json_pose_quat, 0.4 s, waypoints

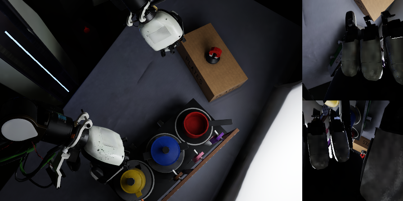R 423 -149 203, -23 -7 -97, -81 -54 23, 71, tips 42 119 72, 45 21 78, 22 74 7, 36 73 -8, 46 74 -26. L 332 274 200, -33 7 -94, 92 -18 -34, 91, tips 43 -127 68, 42 -7 73, 24 -71 8, 36 -69 -6, 50 -67 -21. Camera 542 -80 833, -16 23 -96, 82 58 0
{"right": {"position": [0.423, -0.149, 0.203], "rotation": [0.087, 0.873, -0.473, -0.085], "gripper": 0.071, "thumb": [0.042, 0.119, 0.072], "index": [0.045, 0.021, 0.078], "middle": [0.022, 0.074, 0.007], "ring": [0.036, 0.073, -0.008], "little": [0.046, 0.074, -0.026]}, "left": {"position": [0.332, 0.274, 0.200], "rotation": [0.134, -0.761, -0.625, 0.110], "gripper": 0.091, "thumb": [0.043, -0.127, 0.068], "index": [0.042, -0.007, 0.073], "middle": [0.024, -0.071, 0.008], "ring": [0.036, -0.069, -0.006], "little": [0.050, -0.067, -0.021]}}

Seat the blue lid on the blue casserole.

{"right": {"position": [0.392, -0.192, 0.203], "rotation": [0.101, 0.839, -0.527, -0.094], "gripper": 0.095, "thumb": [0.040, 0.128, 0.072], "index": [0.043, 0.011, 0.079]}, "left": {"gripper": 0.095, "thumb": [0.043, -0.126, 0.068], "index": [0.042, -0.008, 0.073]}}
